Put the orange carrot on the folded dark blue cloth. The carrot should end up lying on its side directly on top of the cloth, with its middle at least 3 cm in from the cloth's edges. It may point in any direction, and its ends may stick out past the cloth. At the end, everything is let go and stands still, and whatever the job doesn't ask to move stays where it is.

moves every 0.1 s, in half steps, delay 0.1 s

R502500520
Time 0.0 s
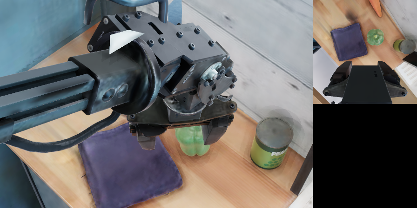C554 R507608315500598519401502487050

R498500544502498499500
R496506564
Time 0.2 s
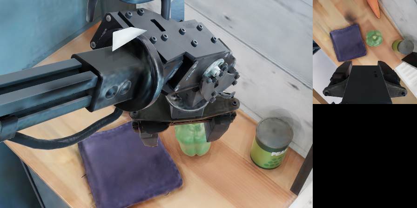C554 R508607318501598520401503490050

R492510578501498502500
R487508562
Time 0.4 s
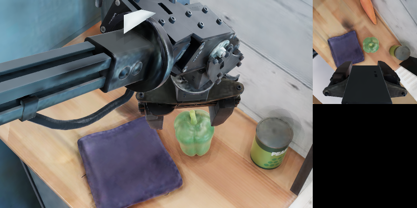C554 R509607325500598521400502492050

R487512562498494501500
R490512565
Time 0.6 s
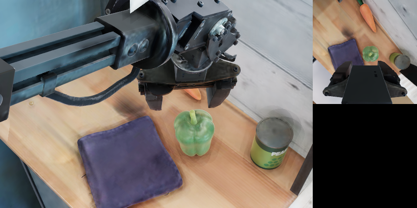C554 R509608330499598521400501493050

R490514564
R487512541498494501500
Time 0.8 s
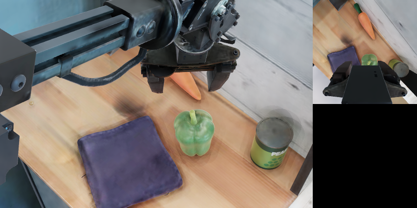C554 R509609336499598522400501492050

R487510535
R491508534
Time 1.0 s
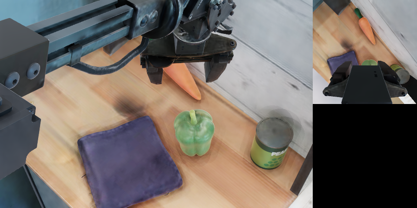C554 R509610339499598522400500492050

R491508532500496500500
R489510526
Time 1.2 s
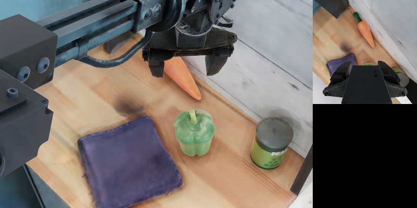C554 R509610342499598522400500492050

R490506522
R489506520
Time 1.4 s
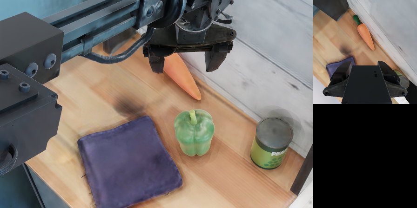C554 R509611343498598522400500492050

R490506522498498501500
R490504522
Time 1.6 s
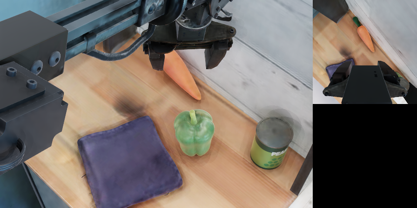C554 R509611345498598522400499493050

R489506520
R487504514
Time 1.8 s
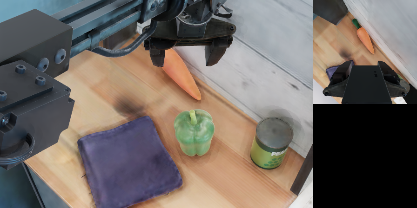C554 R509612346498598522400499494050

R488502508
R489500505
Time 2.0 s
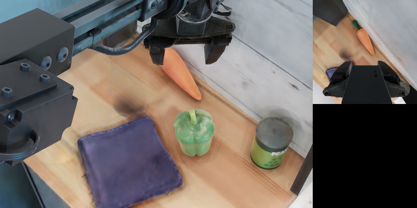C554 R509612346498598522400499493050

R489500505
R489502505
R489502505
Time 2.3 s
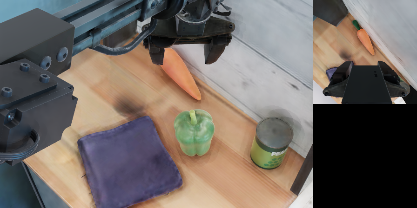C554 R509612347498598521400499493050

R493502504
R495500504
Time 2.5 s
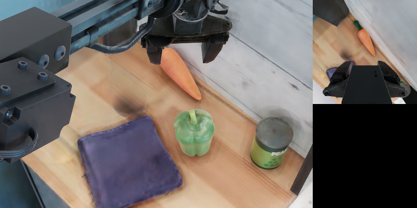C554 R508612347498598521400500492050

hold
hold
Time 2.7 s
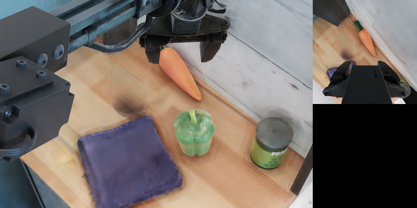C554 R508612347498598521400500492050

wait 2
R502522499496504499500
R504544501491506498500
R507566502489506499500
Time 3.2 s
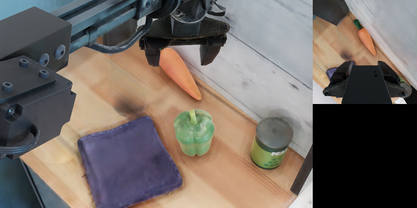C554 R508616347498598517400499494050

R510574505489506499500
R506554505492504500500
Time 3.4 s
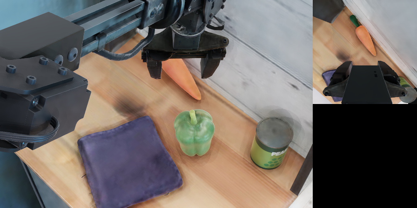C554 R509623347499599513400500496050

R503542503494504500500
R506542505493504498500
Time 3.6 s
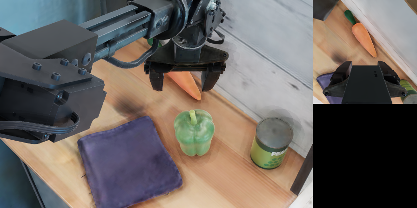C554 R510627347499599511400499498050

R506540505
R504536505
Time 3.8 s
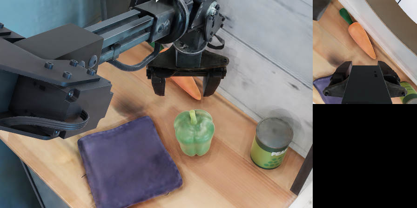C554 R510631347500600508400500499050

R503526503
R503520503
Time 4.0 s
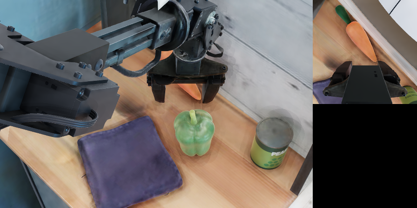C554 R510634348500600508400500499050

R503512503
R505510503
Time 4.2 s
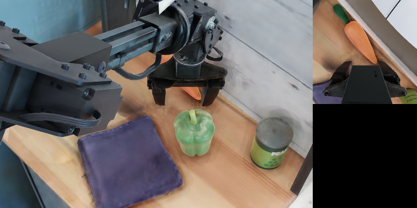C554 R510635348500600508400500499050

R501506502
R498504501
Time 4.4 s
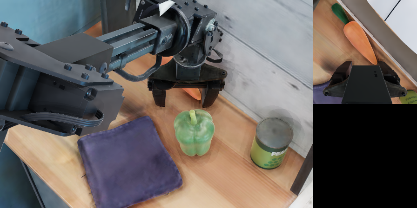C554 R510636348500600508400500499050

R487502498
R477500499502498499500
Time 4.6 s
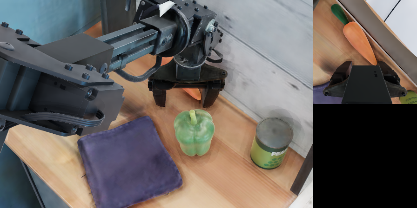C554 R510636348500600509400500499050

R469500494502494501500
R468498497502494501500
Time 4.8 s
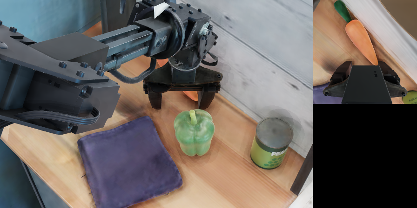C554 R508636347501600509400501498050

R474498497500494500500
R479498498
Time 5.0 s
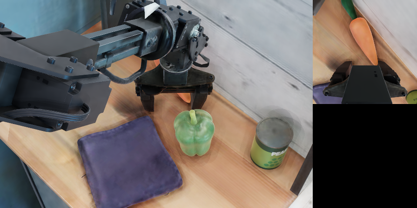C554 R505636347500600508400501496050

R479500498500496500500
R479498498502494499500
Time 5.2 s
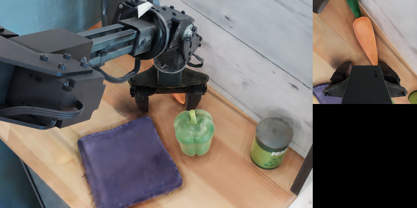C554 R504636346500600508400501495050

R481498499
R481498499
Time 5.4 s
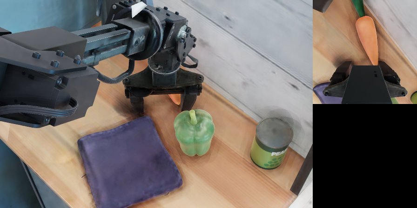C554 R502636346501600508400501494050

R483498499501496502500
R487500500
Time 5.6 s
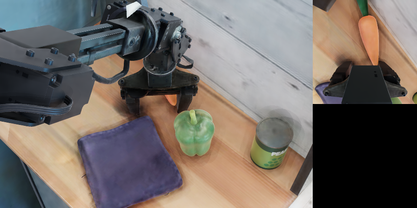C554 R501636346501600508400501493050

R494500502
R496500501
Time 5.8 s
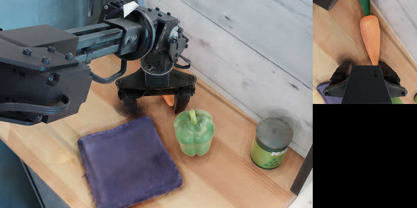C554 R501636346501600508400501493050

R496500499
R496498501
R494500502
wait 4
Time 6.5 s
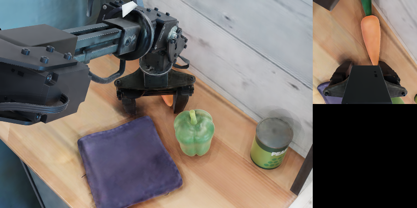C554 R500636346500600508400501492050

hold
R503496516502496499500
R505490532502492499500
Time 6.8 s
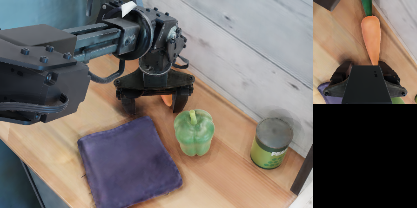C554 R500636346500600509400501491050

R509488539502490499500
R507498531502490501500
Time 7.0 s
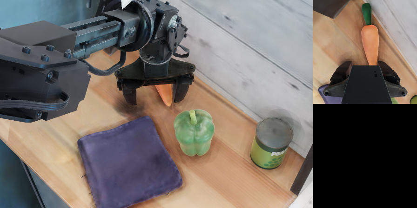C554 R501634351500599510401502487050

R506504521
R506504515500498500500
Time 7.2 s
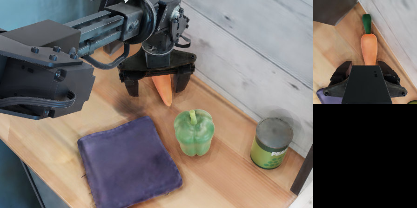C554 R501634353500599511401501485050

R505504509498498501460
R505504503498500501460
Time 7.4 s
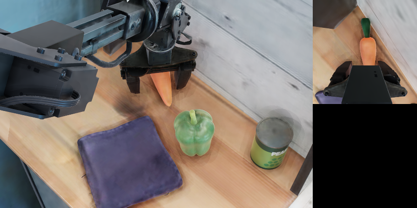C554 R501635354499599511401501484036

R504502499500500500464
R504500499500500500480
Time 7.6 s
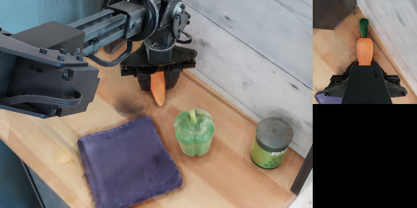C554 R501635354499599511401501484019

R504500499498500501481
R506502498498502501481
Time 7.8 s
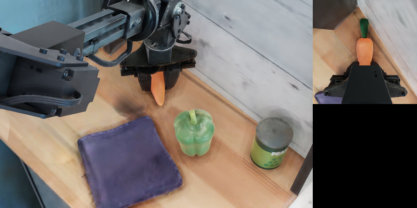C554 R501635354499599511401501484019

R503484495499502498481
R502466491
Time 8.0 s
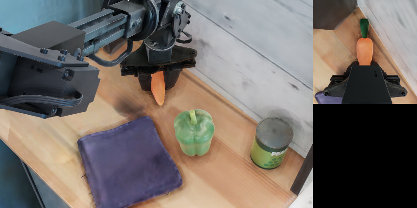C554 R501635354499599511401501484019

R493456477
R489442470
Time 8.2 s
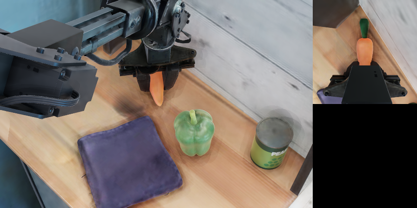C554 R500632352499600510401500484019

R494458479
R500480494
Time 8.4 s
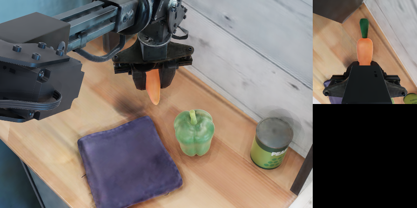C554 R500627350499599511401501484019

R501496498
R503496497
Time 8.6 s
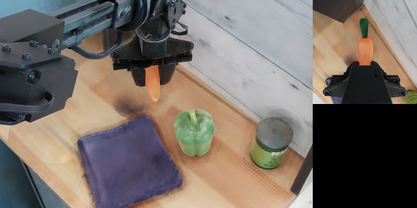C554 R500627350499599511401501484019

R502496499
hold
R493486477
R488474458
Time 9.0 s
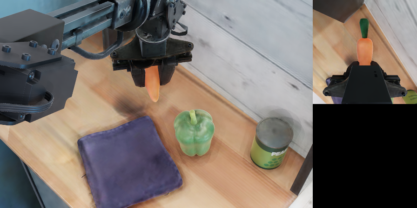C554 R499626348498600509401500484019

R487470443
R490474436
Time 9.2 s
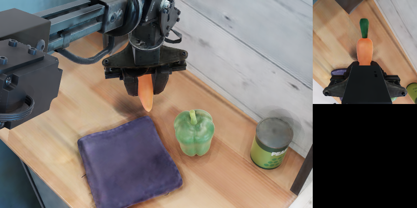C554 R496624342499600509401500484019

R489476434502500499490
R492486431
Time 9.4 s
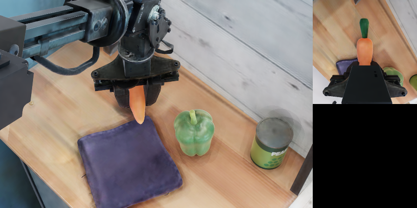C554 R494622335499600508402500482019

R498498430
R498504428
